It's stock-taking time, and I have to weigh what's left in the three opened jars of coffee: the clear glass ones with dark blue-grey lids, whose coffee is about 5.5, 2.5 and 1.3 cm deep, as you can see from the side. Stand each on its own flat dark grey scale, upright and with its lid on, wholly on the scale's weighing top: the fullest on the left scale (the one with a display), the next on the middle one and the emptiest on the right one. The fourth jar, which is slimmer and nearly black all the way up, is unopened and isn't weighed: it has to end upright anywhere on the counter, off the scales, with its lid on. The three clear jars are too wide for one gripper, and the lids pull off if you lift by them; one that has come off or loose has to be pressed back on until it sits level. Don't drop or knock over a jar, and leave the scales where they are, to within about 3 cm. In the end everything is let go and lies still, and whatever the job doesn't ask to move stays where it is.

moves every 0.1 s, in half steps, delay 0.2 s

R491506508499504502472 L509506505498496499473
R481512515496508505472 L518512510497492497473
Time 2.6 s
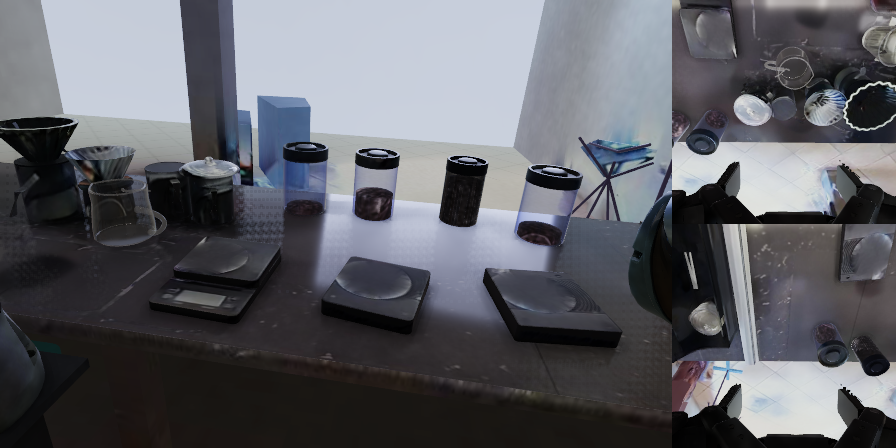C523 R634480383509587549401501517087 L413481417508588547401501516088

R461526532493516510473 L542526521492482493473
R448536543489522516489 L557536527488476492487
R425550563485532521500 L582550539484466489500
R412558572482538524500 L591554544483460489500
R401564581480540525500 L604562552481456486500
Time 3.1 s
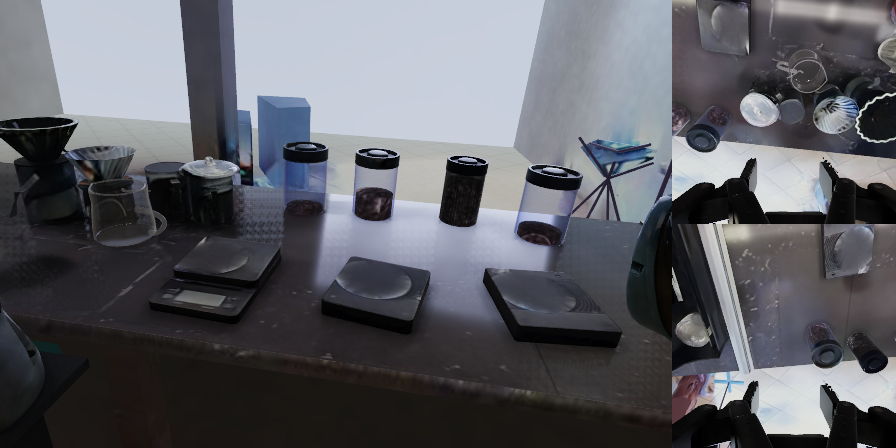C523 R627484389508590543404495528059 L421486420506590543400505504061

R401564579482542526500 L604562552479456485500
R401566581481542528500 L605564552480456484500
R401564581481542528500 L604562550480456484500
R403566582479540527500 L606564550479456485500
R401566579480542525500 L604564550479456485500
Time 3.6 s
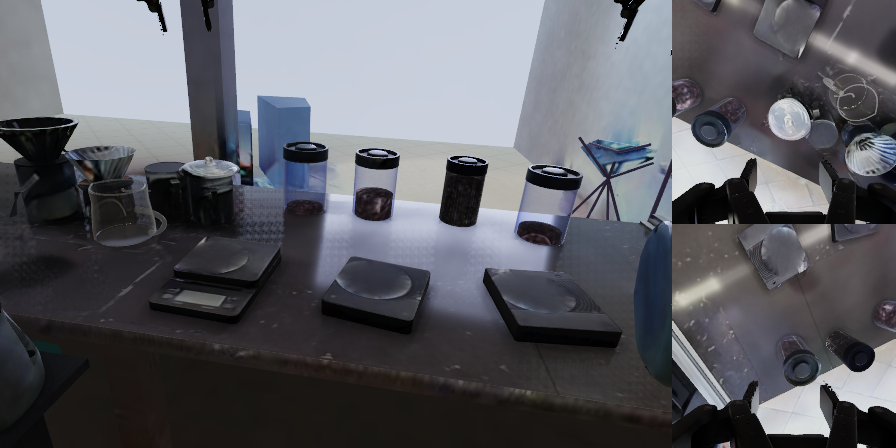C523 R605499407500596528420483558059 L443500431504595530406514469061

R401568579480542525500 L606566550479454485500
R399568580481542528500 L604566550479454485500
R401570581481542528500 L604568550479456485500
R401570579481542528500 L604568550479456485500
R401570579482542526500 L604570550481456486500
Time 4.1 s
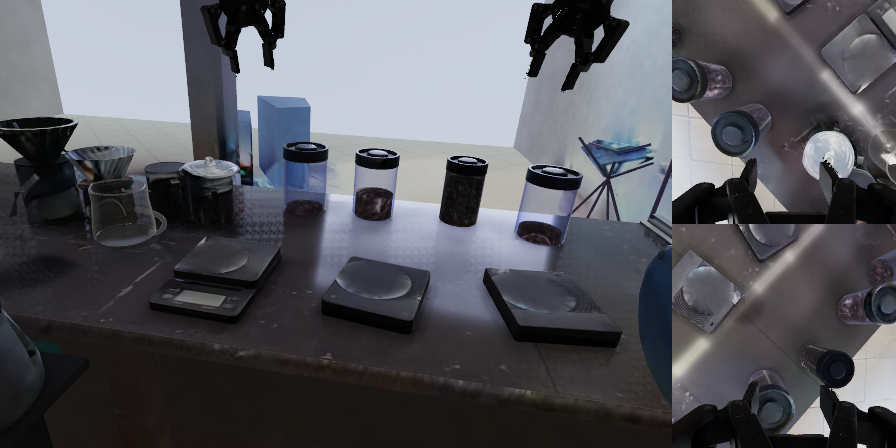C523 R583514425487598515448480583059 L466515442507598516425516436061

R403570580481542528500 L604570550479454485500
R403572580481542528500 L602572549479456485500
R403574580479542527500 L602572549480456484500
R404574576480540525500 L596572548481456486500
R407572574482540526500 L595570545481456486500
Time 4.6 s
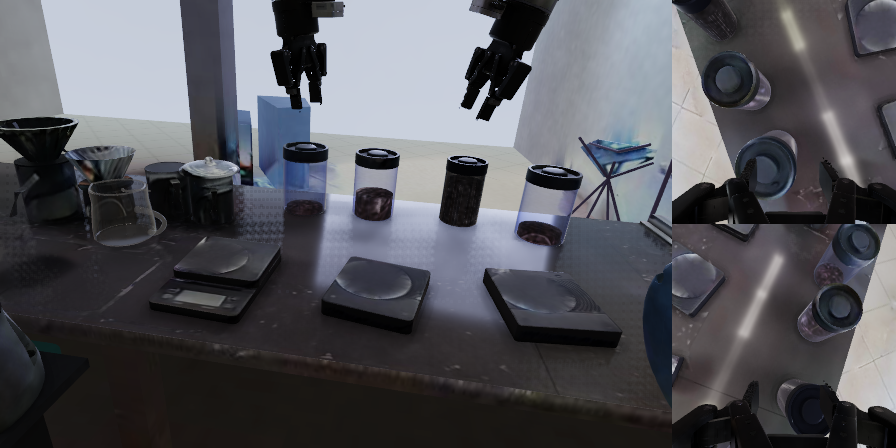C523 R561530443470595508482486597059 L489530453515599504453511412061

R423564563485534521500 L580562539483464489500
R435556551487528517500 L569554533486470490500
R456538535490518512500 L546538522492480493500
R470526524493512510500 L533526516493484496500
R486512512498506506500 L515512506497494497500
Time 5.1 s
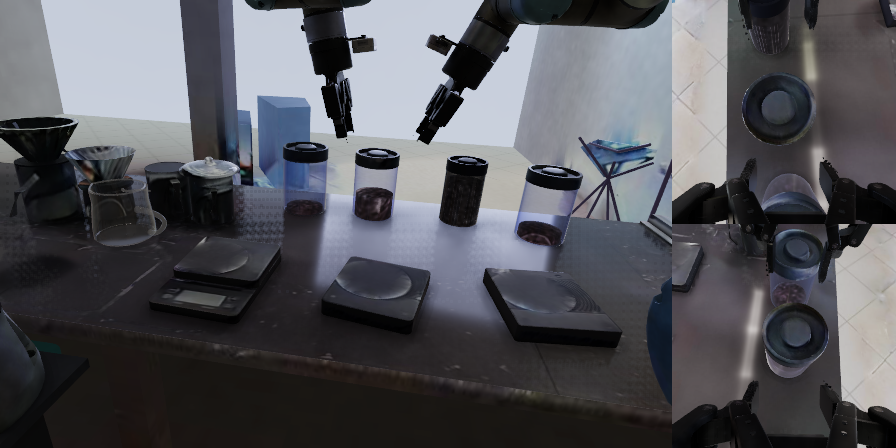C523 R543544457456590507510498599059 L507544462524597497481502402061

R494506507 L509506505
L500502500
hold
hold
hold
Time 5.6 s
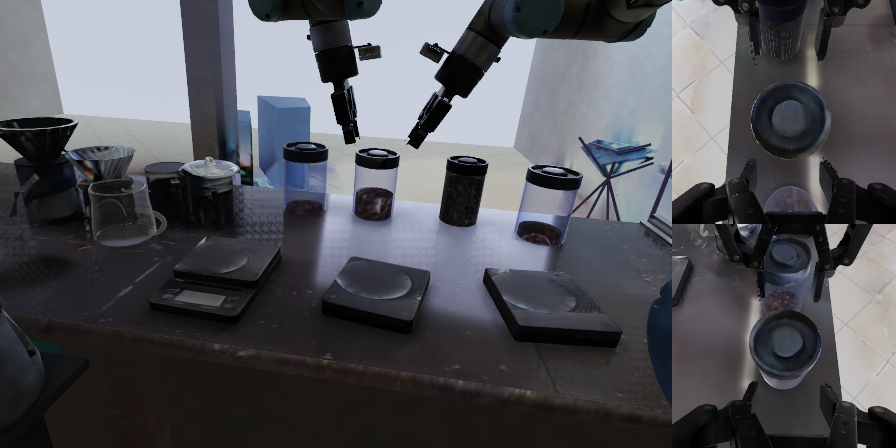C523 R540546460453588507514500599059 L510547464526597496486500401061

hold
R496510499 L500510500
R494520498 L500520500
R488542498 L499542498
R484558497 L497558495
R482564499 L500564494
R482560499 L504562495
R484548499 L507550496
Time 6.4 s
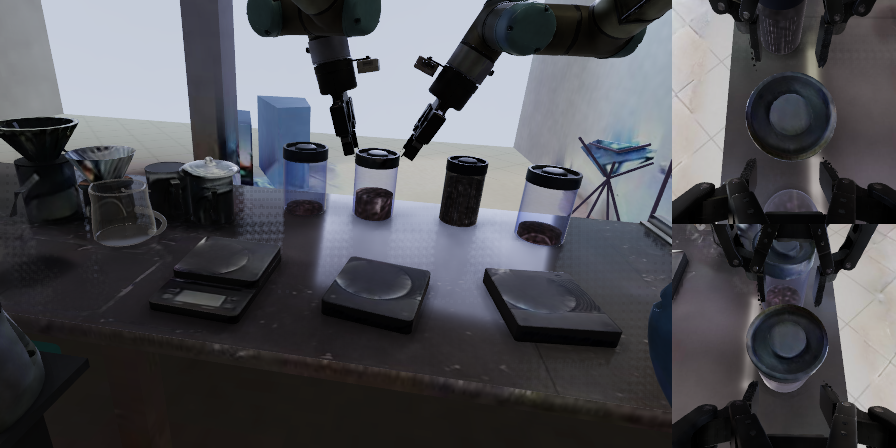C523 R538553459453588507514500599059 L510554463526597497486500401061

R485542500 L509544497
R489528501 L511528497
R489520501 L511520497
R491508502 L509508497
R492504500 L509504498
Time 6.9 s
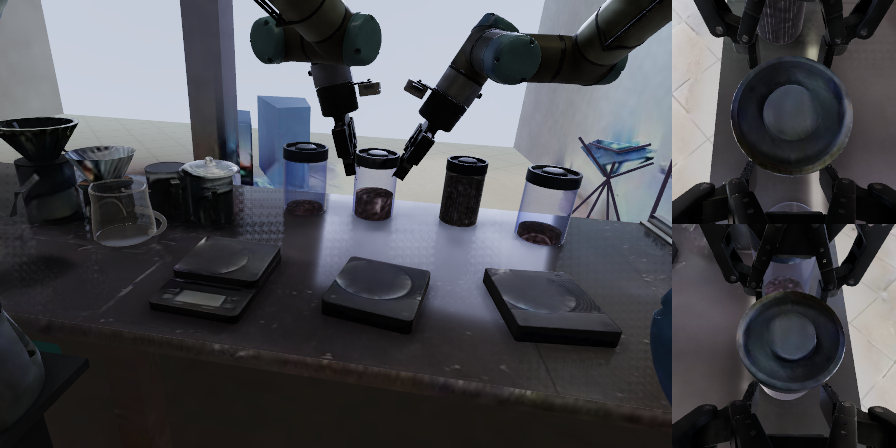C523 R535562459453588507514500599059 L512563463526596497486500401061

R494500500 L509500498
R494498500 L506500500
L504500499
hold
hold
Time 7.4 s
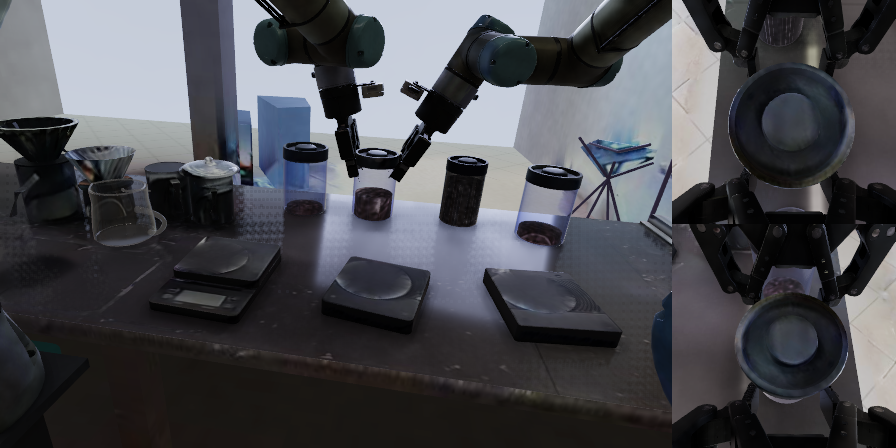C523 R533563460453588507514500599060 L513563462526597496486500401061

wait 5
L504500499
L504500499
R496494499 L506494500
R496486501 L506486500
R496462501 L506462500
R494440500 L506440500
R494430498 L507430498
R494436498 L507436498
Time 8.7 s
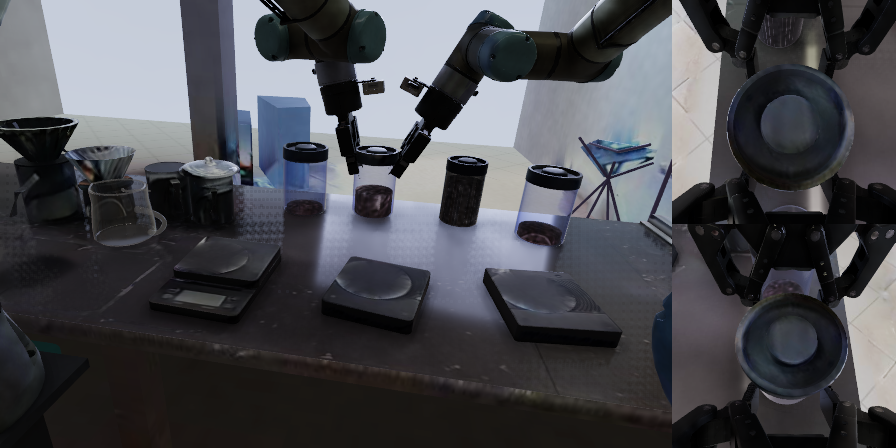C523 R533560460453588507515500599060 L513560462525597496486500401061

R496458499 L509458498
R496478501 L508478500
R496494499 L506494500
R494494498 L506494500
R494494498 L506494500
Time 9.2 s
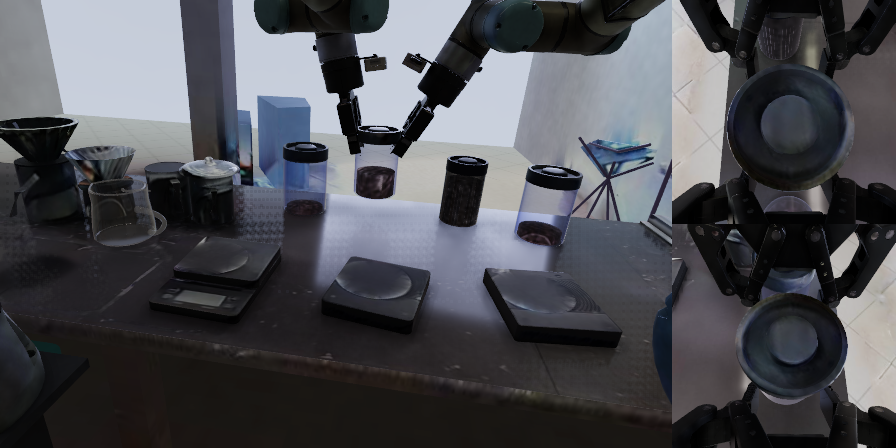C523 R533551460454588507515500599060 L513551462525597496486500401061

R494494498 L507494498
R494496498 L507494498
R494496498 L506494500
R491496489 L503494489
R486494477 L501494477
R475494451 L488494450
R467494436 L480494435
R452494409 L465494408
R445494396 L458492396
R435492382 L447492382
R430492383 L443492385
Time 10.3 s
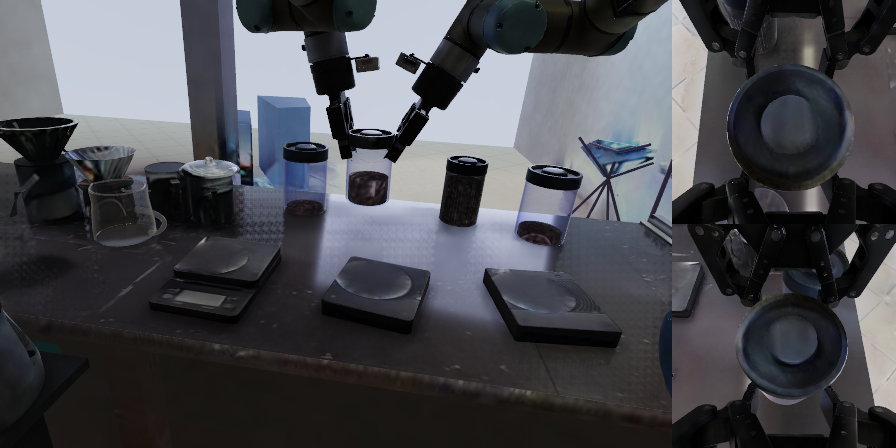C523 R527551447454588507515500599060 L507551449525597496486500401061

R423492387 L434494386
R418492390 L428494391
R410494396 L420494397
R406494401 L415494401
R398494409 L408494410
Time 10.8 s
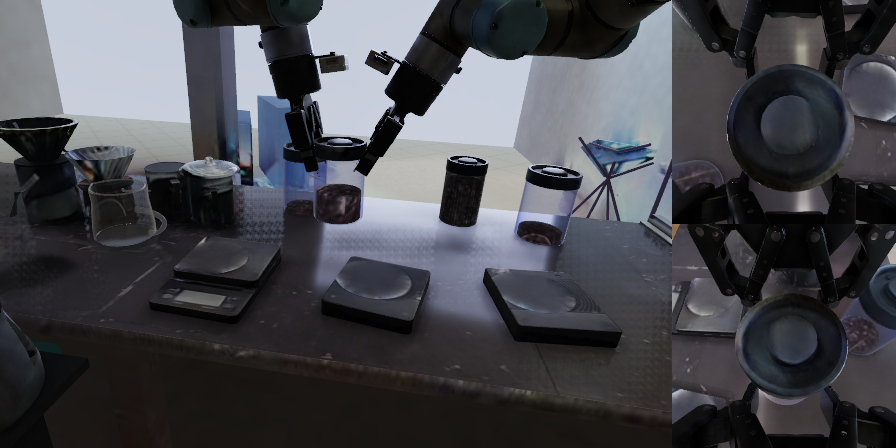C523 R511550421454588507515500599060 L491551424525597496486500401061

R394492414 L404494415
R392494422 L399494424
R392494428 L400496430
R401496439 L409498442
R409498448 L417500450
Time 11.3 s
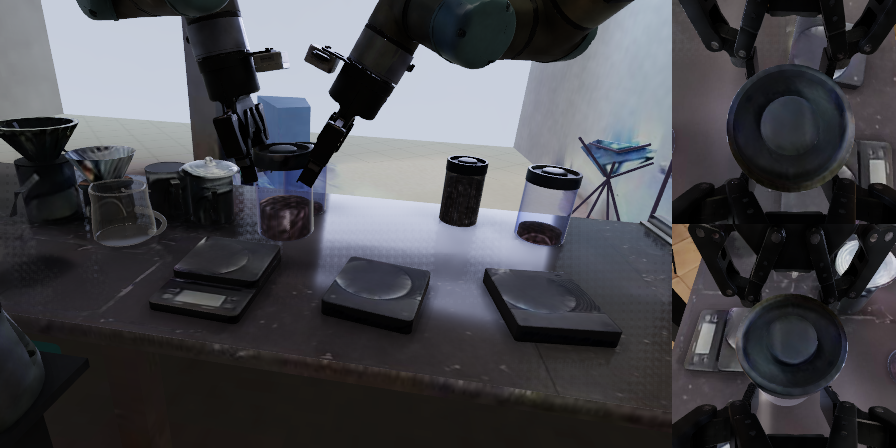C523 R489550402454588507515500599060 L469550404525597496486500401061

R430510462 L437510465
R446522471 L454522474
R471528485 L479526487
R484524491 L491524495
R495516496 L500514500
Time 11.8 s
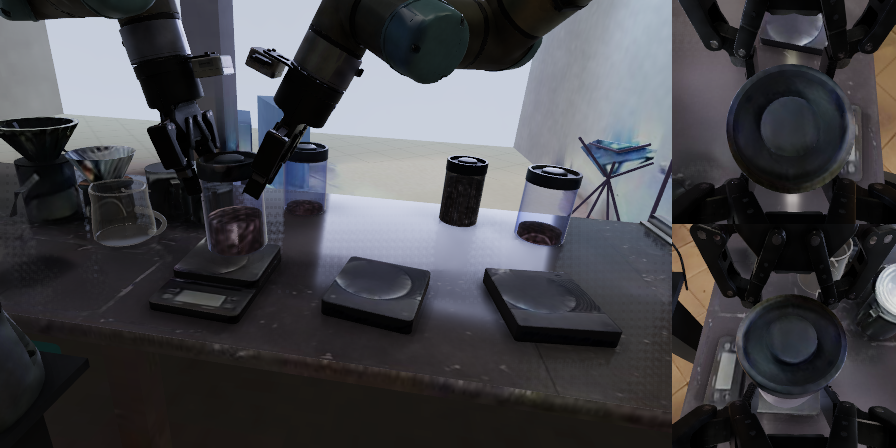C523 R473552392454588507515500599060 L453553395525597496486500401061

R497510497 L502508501
R501506496 L499504502
R505508497 L496504501
R505506497 L496502501
hold
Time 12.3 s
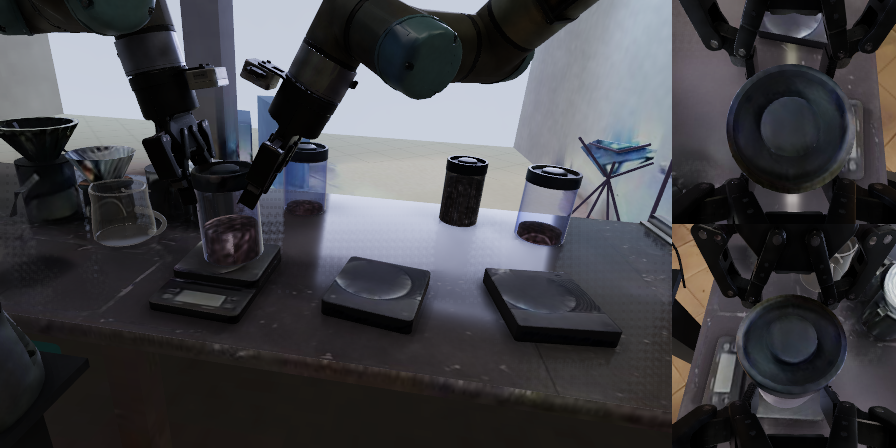C523 R472555392453588507515500599060 L452556394526597496486500401061

hold
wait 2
R509488498 L491490502
R518478497 L482478503
R525444499 L479442506499500496500
R524418503 L483418509500500494500
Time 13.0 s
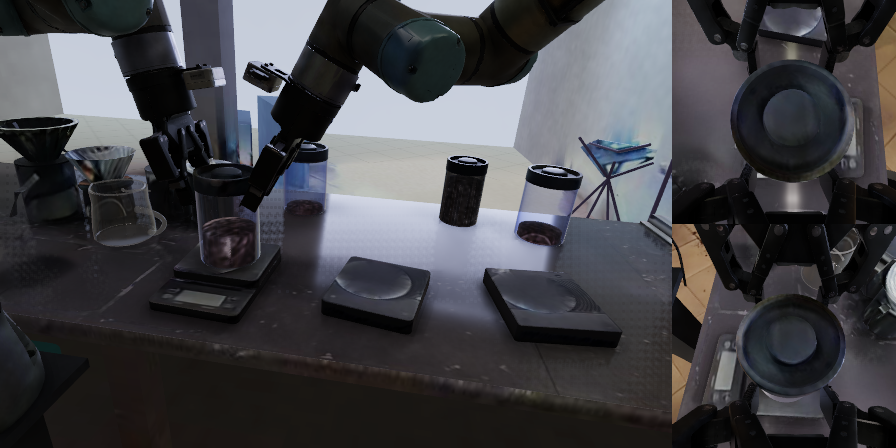C523 R473555392453588507514500599060 L451555394526597496486500401061

R529404544 L503404547499500489500
R535410579 L519410583498500491500
R543446623 L538446624497500489500
R545476635 L544478634498500491500
R548504646 L549506644499500489500
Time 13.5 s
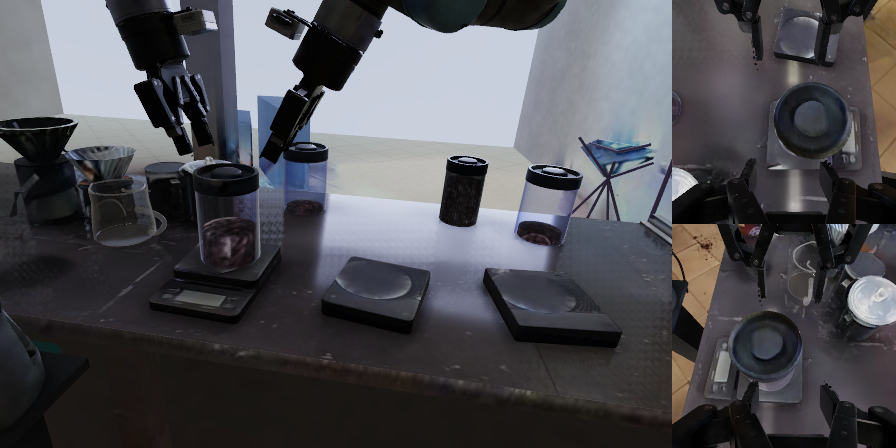C523 R480538400453588507514500599060 L451538404531595496486500401061

R549508644 L548506646499500489500
R547516643 L548514646497500489500
R547520643 L548518646499500489500
R546526639 L548526640499500489500
R547530637 L546528639499500489500
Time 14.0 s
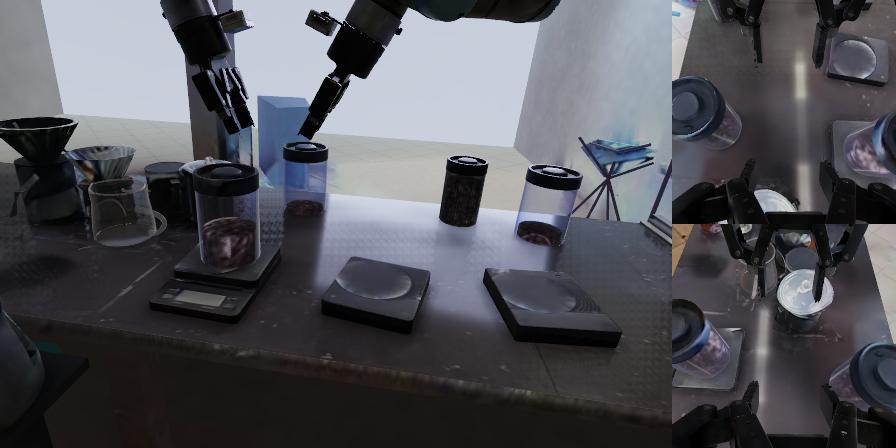C523 R491538432453588507514500599060 L461538436539592494486500401061

R539532616 L540530618498500491500
R533530600 L534528602498500493500
R522522565 L522522565
R515516546 L517516549
R507508519 L506510521
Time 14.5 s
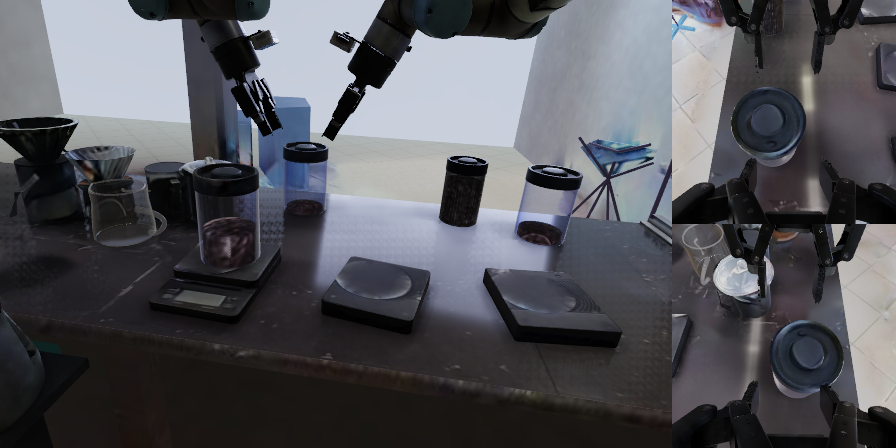C523 R500544459453588507514500599060 L470544463546589493486500401061

R503504509 L503506511
hold
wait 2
R500514500 L501514498
R498526499 L502524499
R498550499 L502550499
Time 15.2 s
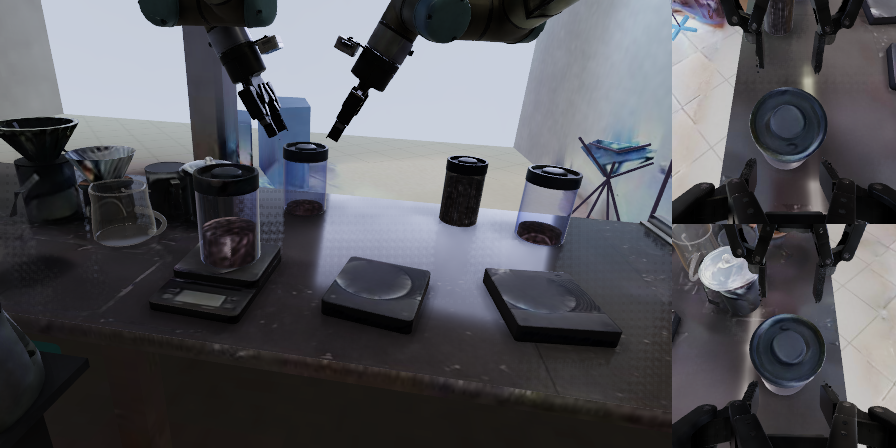C523 R501545463453588507514500599060 L472546467546589493486500401061

R498566499 L504566499
R494574498 L507576498
R492570500 L511568497
R488558498 L513556498
R488550498 L511548497
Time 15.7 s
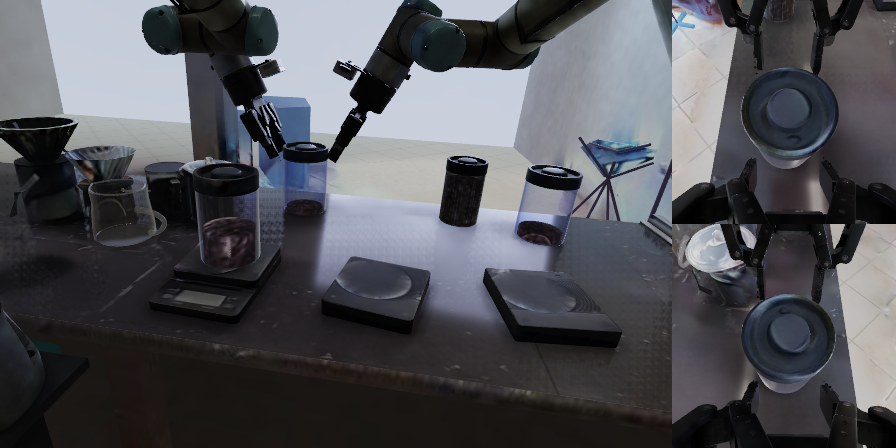C523 R501556464453588507514500599060 L472556467546589493486500401061

R485532500 L511532497
R485522500 L511520497
R487508500 L511508499
R490502499 L511504499
R491498502 L508500500
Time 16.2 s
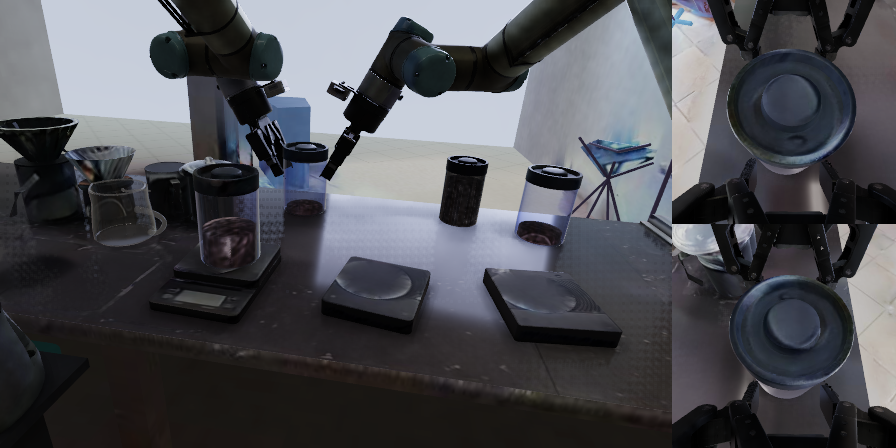C523 R498566464453588507514500599060 L475566467546589493486500401061

R492498500 L506498500
R496500501 L504498501
L504498499
L504498499
L504498499
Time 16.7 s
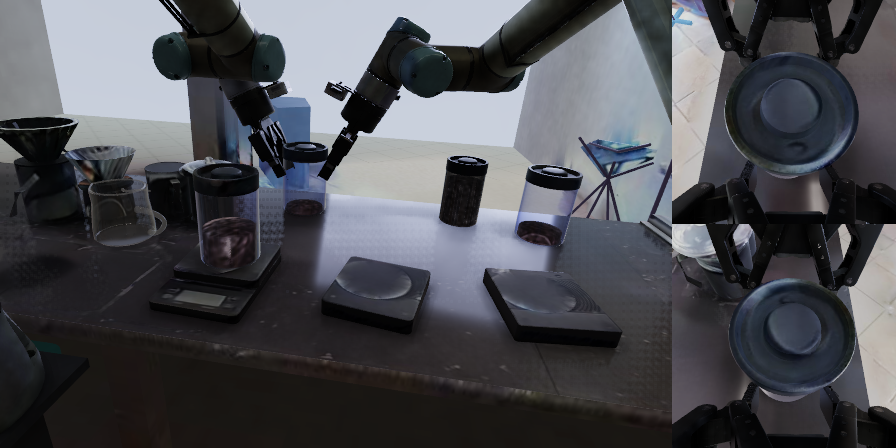C523 R497566464453588507515500599060 L476566467546589493486500401061

R496500499 L504498499
R496500499 L504498499
R496500499 L504498499
L504498499
R496500499 L504498499
R496500499 L504498499
R494492498 L506490500
R494484498 L507482498
R492458500 L507458498
R492434500 L508438500
R494424500 L508430500
R494430500 L509436498
R494456500 L507458498
R494476500 L506478500
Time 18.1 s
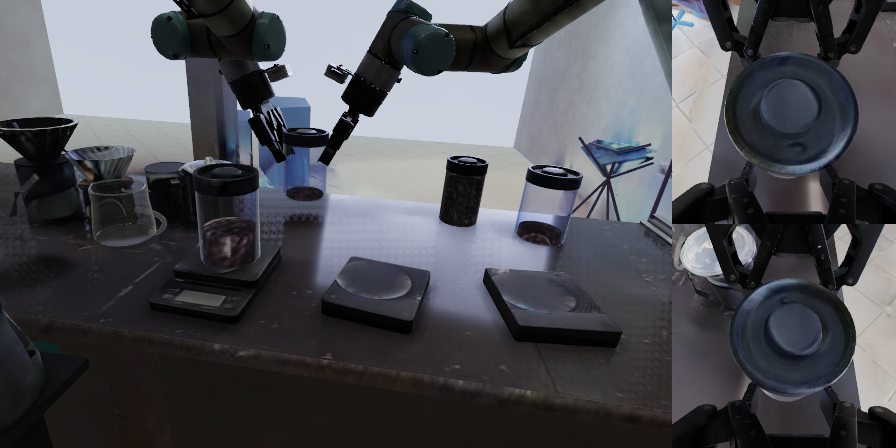C523 R497557464454588506515500599060 L476557467545589493486499401061

R494492500 L507492498
R494492500 L507494498
R494492500 L507494498
R494492500 L507494498
R494492500 L507494498
R494492500 L507494498
R500492492 L515494490
R509492484 L524494482
R530492463 L545494461
R541490452 L559492451
R563490429 L578492427
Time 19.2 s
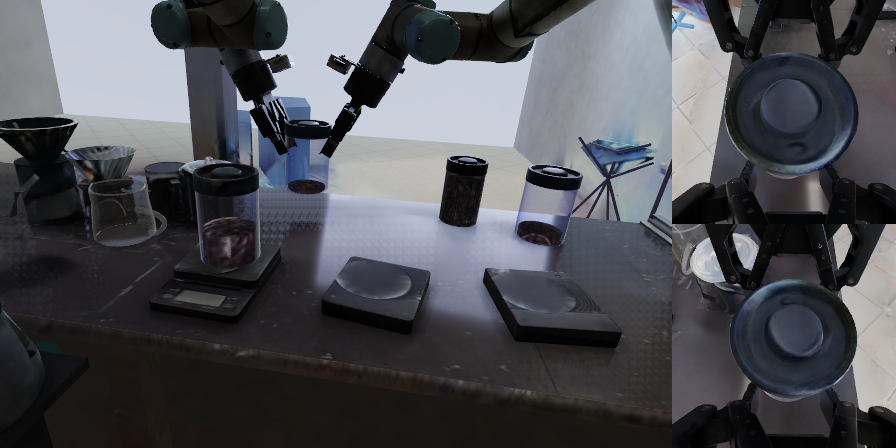C523 R499553462454588506515501599060 L478554465545589493486499401061

R574490420 L589492418
R586490409 L599492406
R588490409 L601492407
R588492407 L599492404
R588492407 L599492404
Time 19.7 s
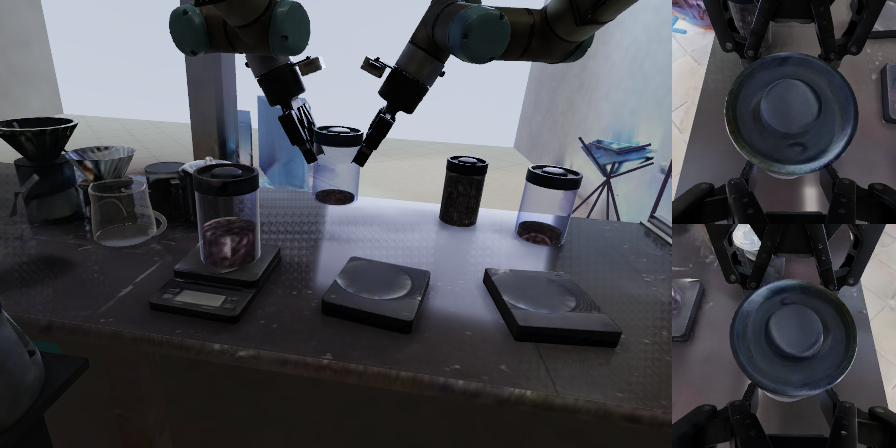C523 R516553445454588506515500599060 L495553448545589493486499401061

R588492407 L599492404
R588492407 L601490405
R588494407 L599492404
R588494407 L599492404
R591494406 L599492404
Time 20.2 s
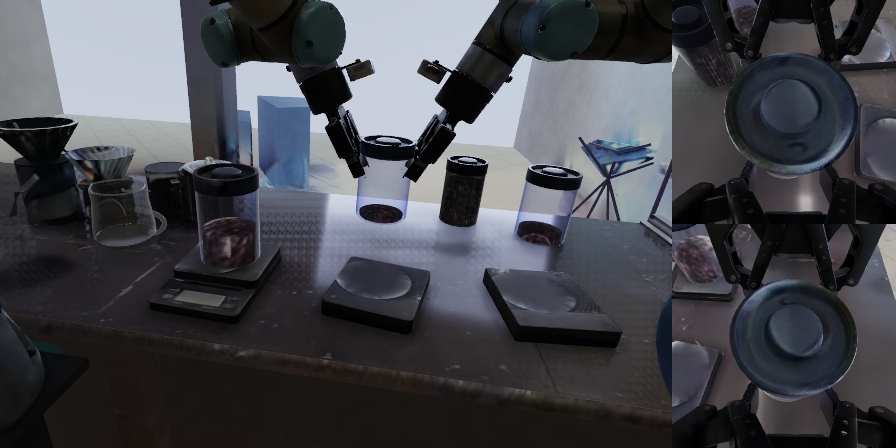C523 R534553426454588507515500599060 L514553429545589493486499401061

R591494406 L599490404
R591496406 L599490404
R590496408 L599492404
R591498406 L599492404
R590496408 L599494404
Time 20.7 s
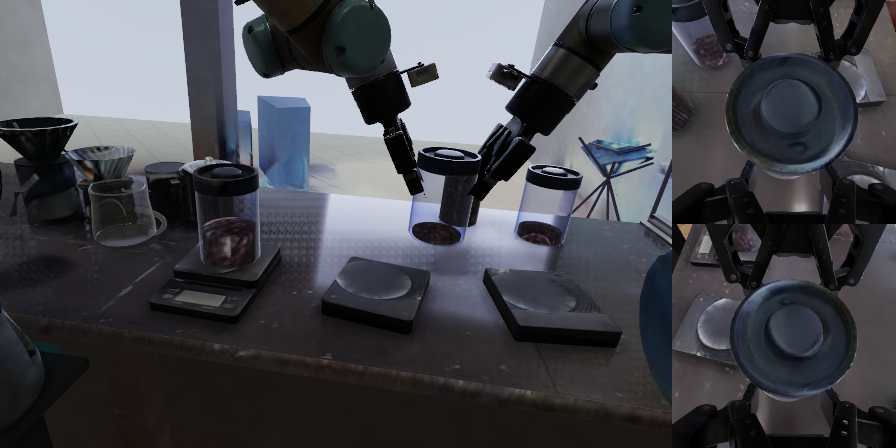C523 R556552405453588507514500599060 L535553408545589493486499401061

R588498409 L596494408
R586498413 L595494412
R575502422 L584498421
R569504431 L576500429
R549516448 L556510446
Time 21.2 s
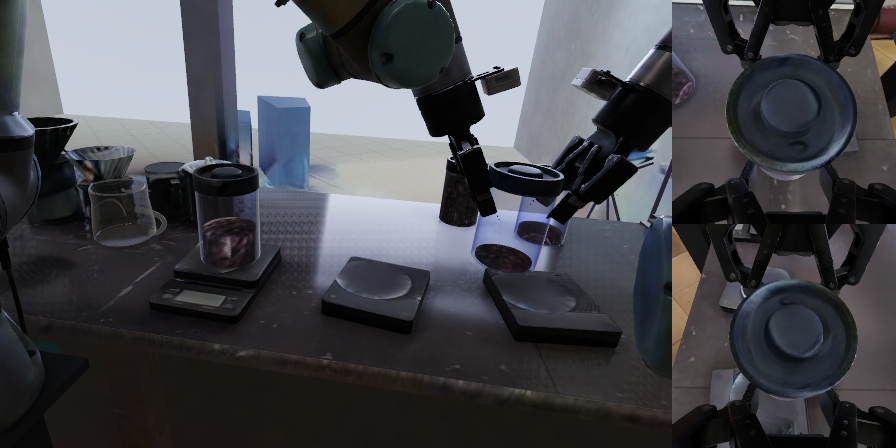C523 R578552383453588507514500599060 L557552386545589493486499401061

R539524460 L546520457
R519528479 L526524476
R510524488 L517522486
R501516498 L506512495
R501512498 L505508497
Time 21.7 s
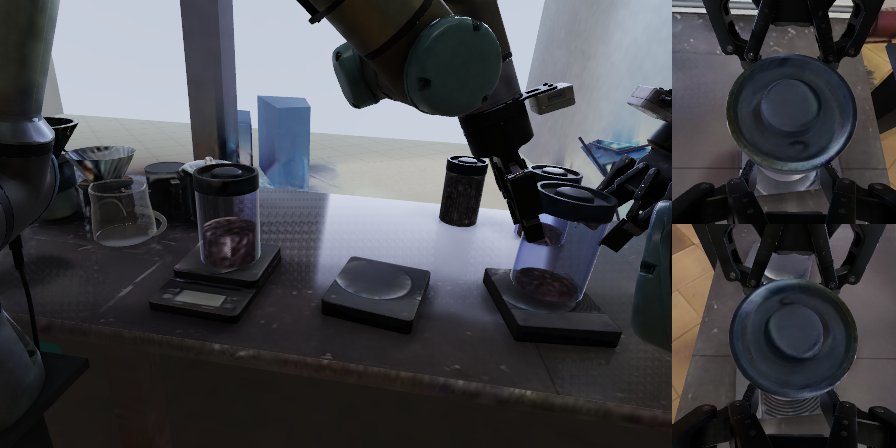C523 R588556373453588507514500599060 L567556376545589493486500401061

R502506501 L501504498
R504506499 L496506499
R504504499 L496504499
hold
hold
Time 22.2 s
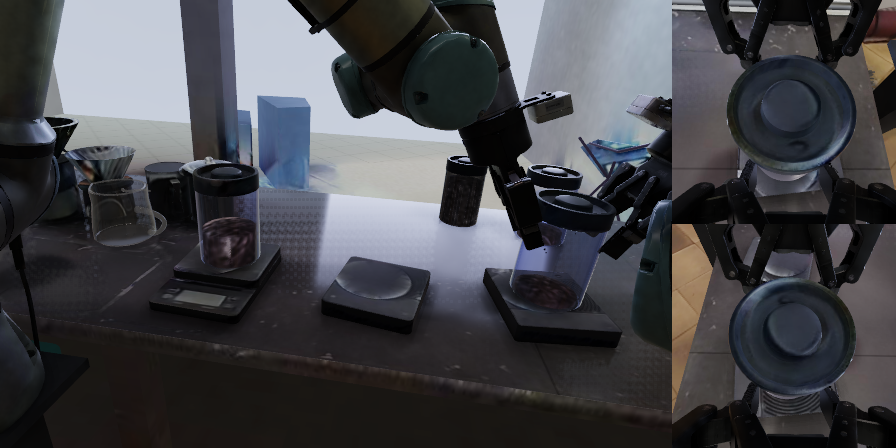C523 R589558373453588507514500599060 L567558376546589493486500401061

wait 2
R509488498 L491488502
R518476497 L482476503
R521442498 L476442503
R520418497 L480416503
R521388521 L499388525501500502500
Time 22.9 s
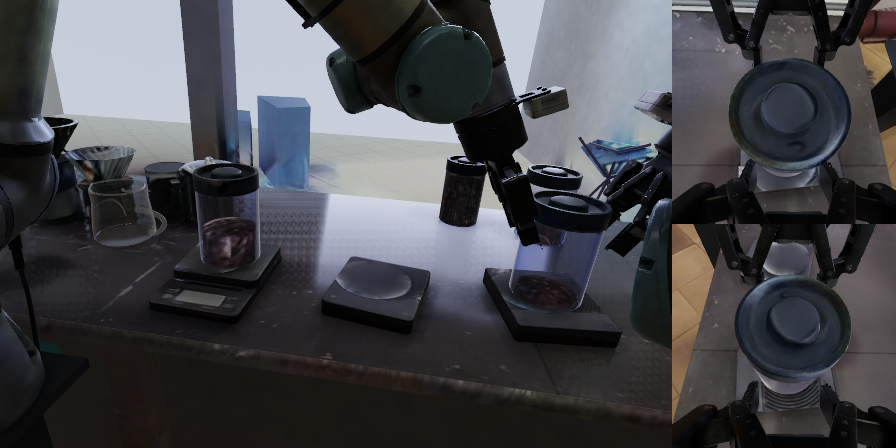C523 R591556372453588507514500599060 L565556376546589493486500401061

R525378543 L515376546
R540410589 L538410591
R551452617 L549452617501500502500
R559496639 L558496641
R558504641 L560508641501500504500
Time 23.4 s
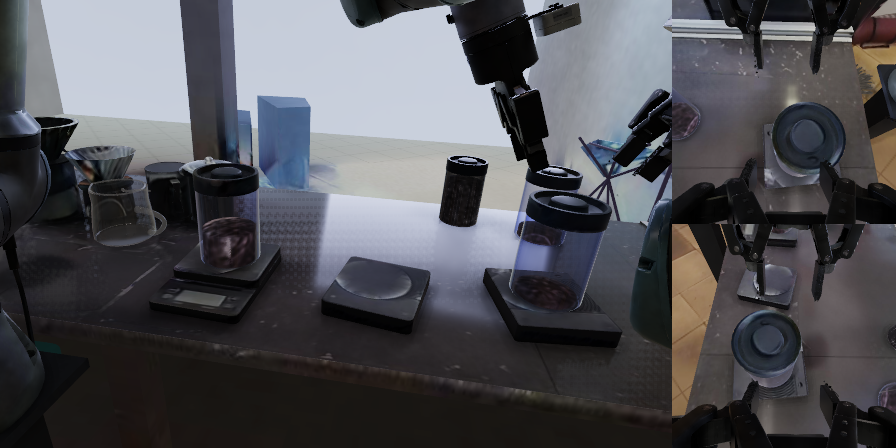C523 R597535382453588507514500599060 L568534386545589494485500401061

R559518639 L558522641
R559522639 L559528639499500504500
R558534634 L556536634501500504500
R557538632 L557542632
R548540612 L547544610501500504500
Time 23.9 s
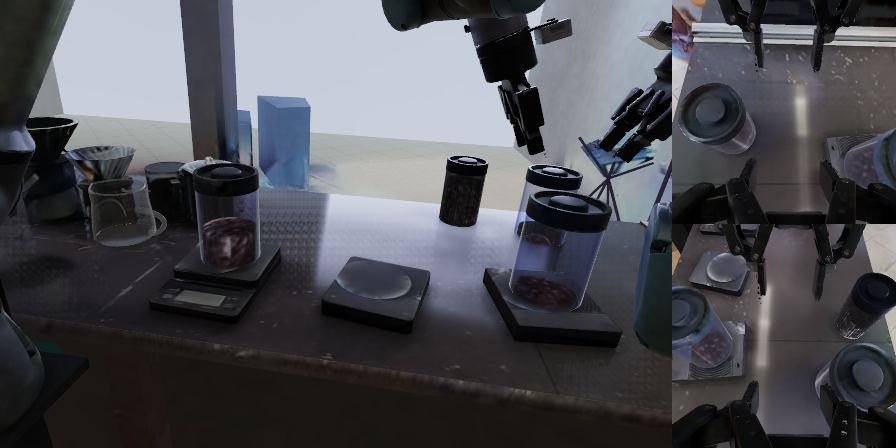C523 R611537413453588507514500599060 L582537418543590494485500401061

R538538595 L538542595
R523528563 L525532562
R516522544 L518524545
R506508521 L507512519
R503504509 L502506509
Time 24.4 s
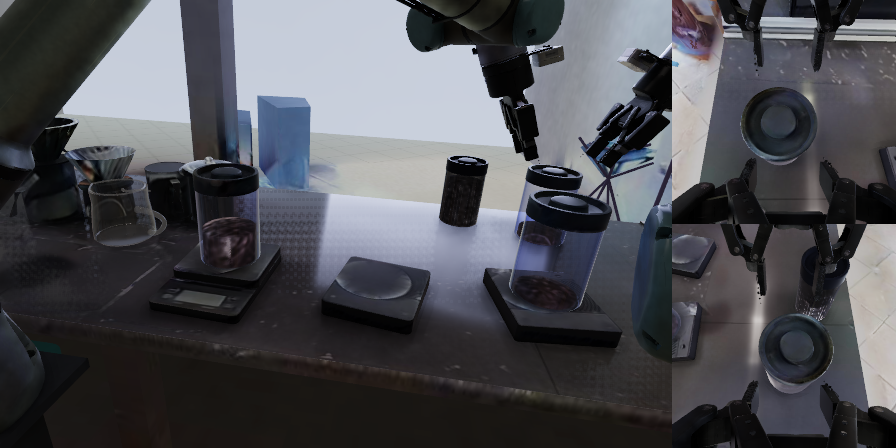C523 R620545435453588507514500599060 L591545439541591494485500401061

hold
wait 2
R498512501 L498514499
R496522501 L498526499
R493550502 L499550502
R491566502 L499566502
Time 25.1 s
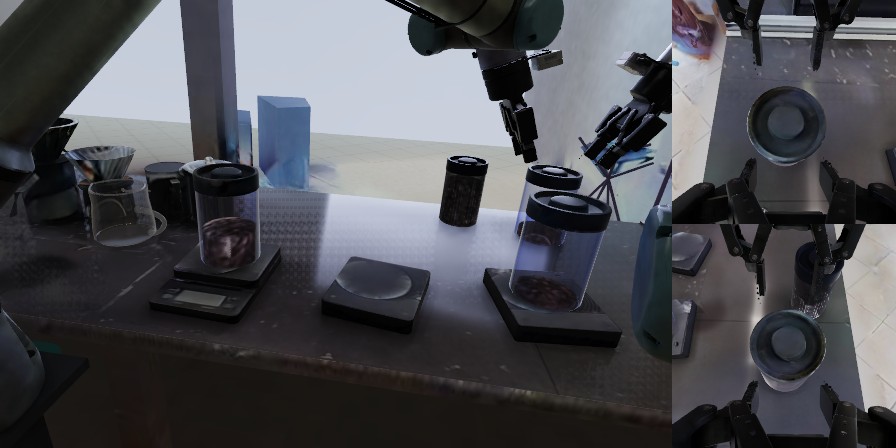C523 R621547437453588507514500599060 L592547441541591494485500401061

R489574503 L502574501
R487566502 L504570499
R485554502 L509558498
R485546502 L511550497
R487530502 L513532498
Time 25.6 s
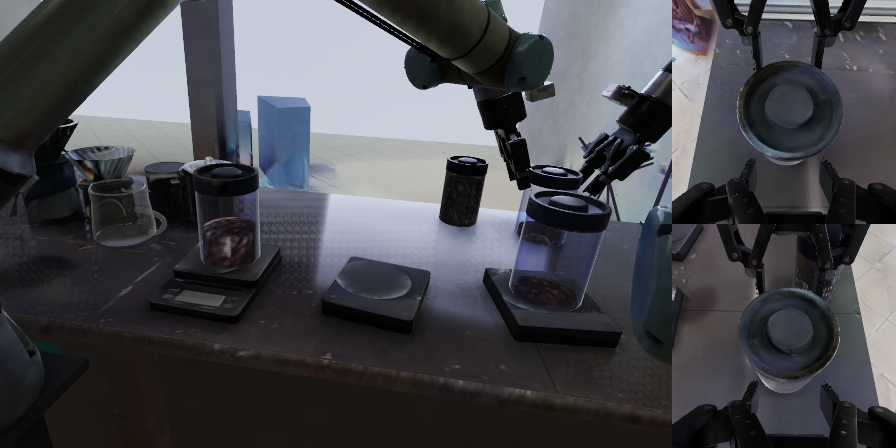C523 R619560437453588507514500599060 L592560441541591494485500401061

R487520502 L511522497
R489508501 L511506499
R489504501 L509502498
R494500500 L509498498
R494498500 L507500498
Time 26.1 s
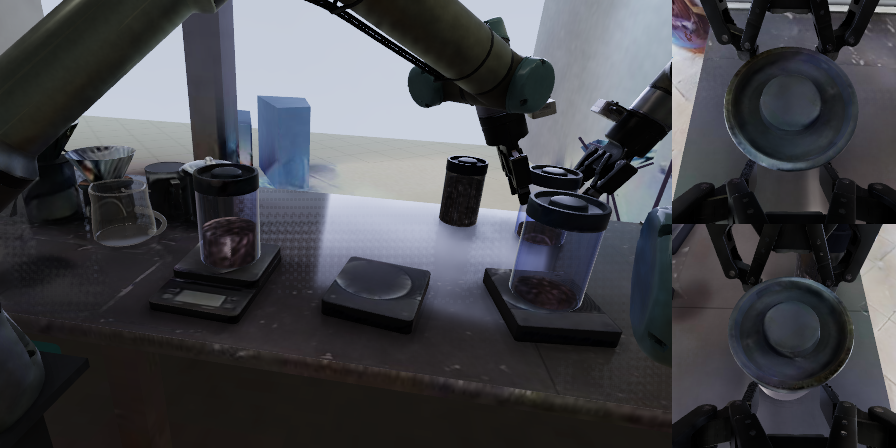C523 R617566438453588507514500599060 L594566441541591494485500401061

R496498501 L504500499
R496498501
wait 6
R496498501
R496498501 L504500499
R496492501 L504490499
R494484500 L505482497
R494462500 L505456497
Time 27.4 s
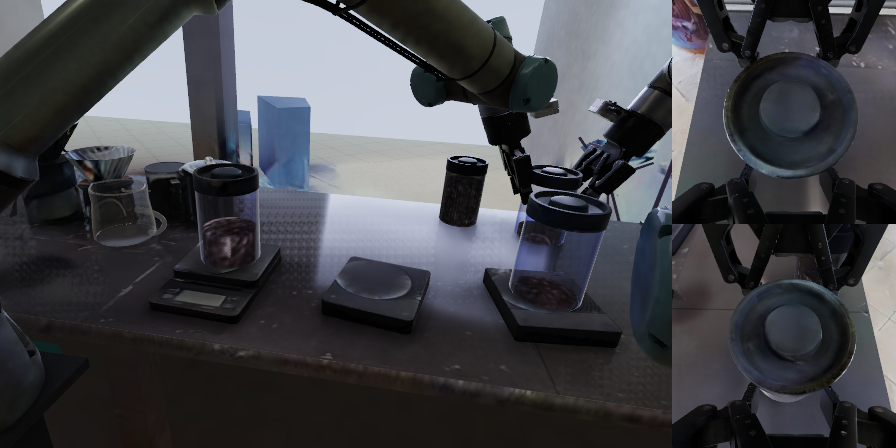C523 R616566438453588507515500599060 L595566441540591494485500401061

R494442500 L506432500
R496434501 L508422500
R494438500 L506428500
R494462500 L507452498
R494482500 L507470498
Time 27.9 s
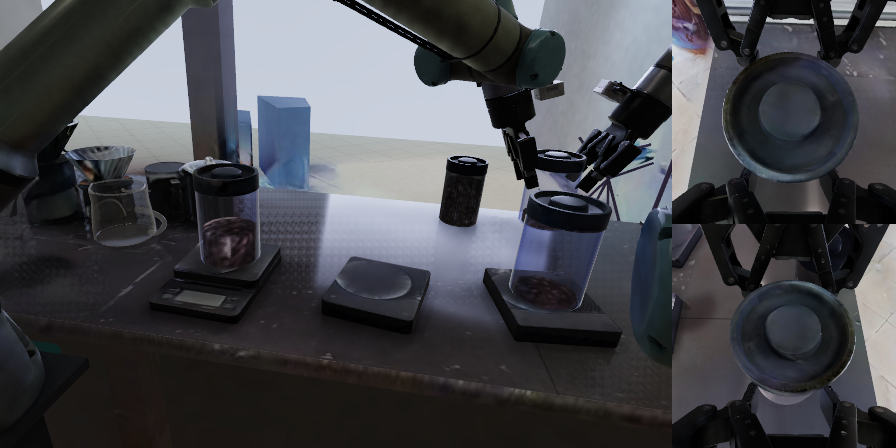C523 R616556438453588507515500599060 L595557441540592494485499401061

R494498500 L507486498
R494498500 L507488498
R494498500 L507488498
R494498500 L507488498
R494498500 L507488498
R494498500 L507488498
R485494494 L498484493
R476488489 L491478487
R457476475 L473466473
R446470465 L458460465
R423460450 L436450448
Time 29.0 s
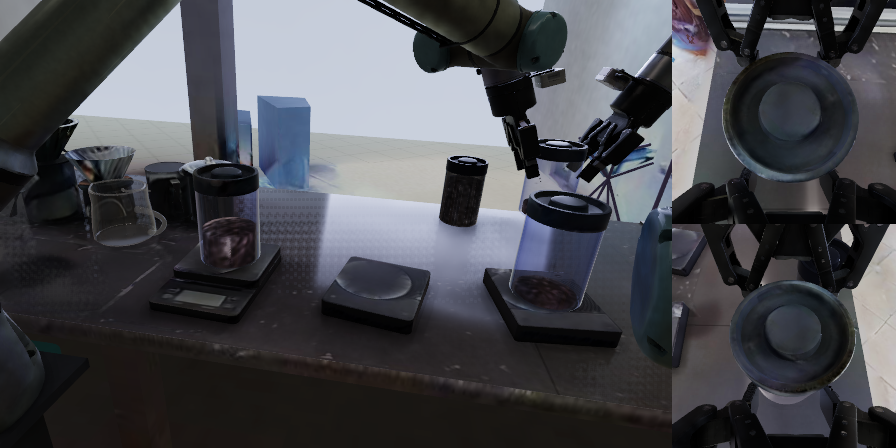C523 R614552437454588507515500599060 L593553439540592494486499401061

R411454442 L426444440
R399452432 L412442432
R396454429 L408446429
R392462428 L405454428
R392466428 L405458428
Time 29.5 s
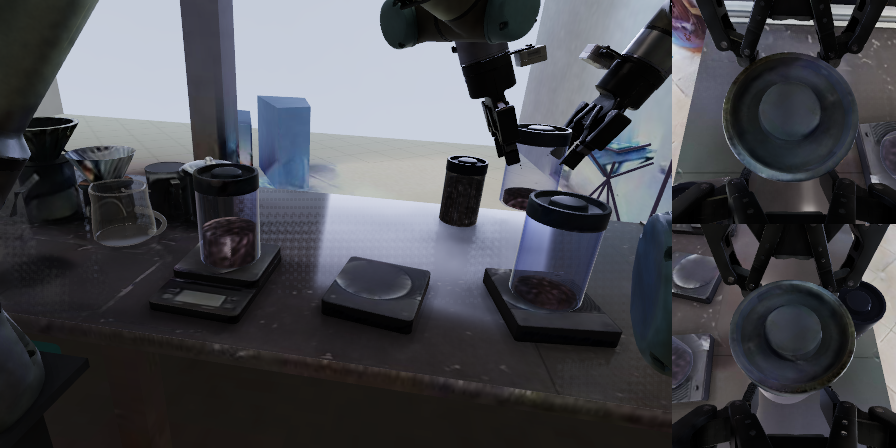C523 R597543425454588507515500599060 L576544428540592494486499401061

R391476426 L403468427
R391482426 L401476425
R389494425 L401488425
R389502425 L399494426
R391512426 L401506427
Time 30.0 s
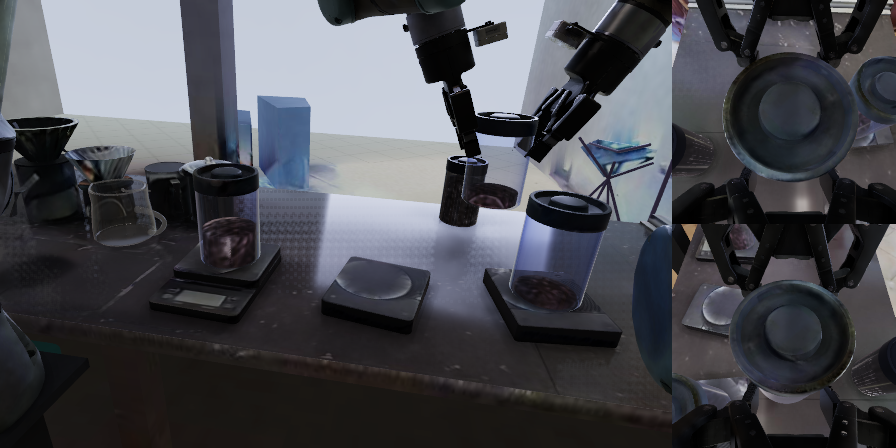C523 R574538409454588507515500599060 L553538411540592494486500401061

R391518426 L401512427
R395526427 L405522428
R395532427 L405528428
R402536431 L409534433
R405540434 L413536436
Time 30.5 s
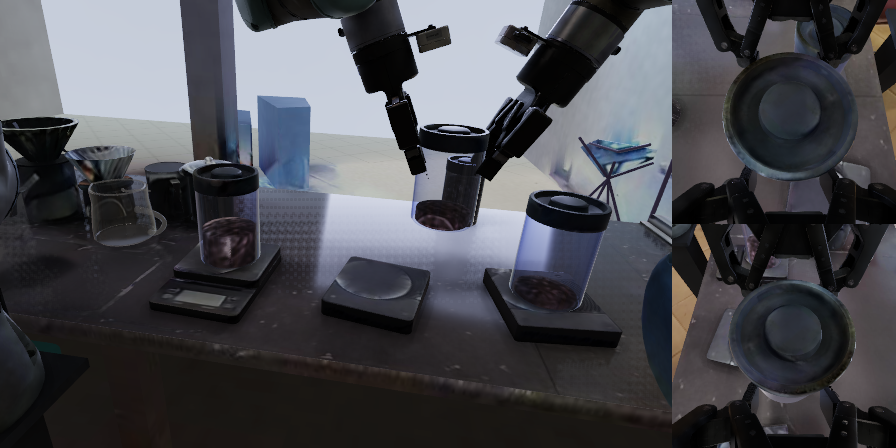C523 R550542392454588507515500599060 L530542395540592494486500401061

R420542445 L428538447
R431544452 L438540455
R453546469 L461540470
R467546478 L475540480
R484538489 L492532491
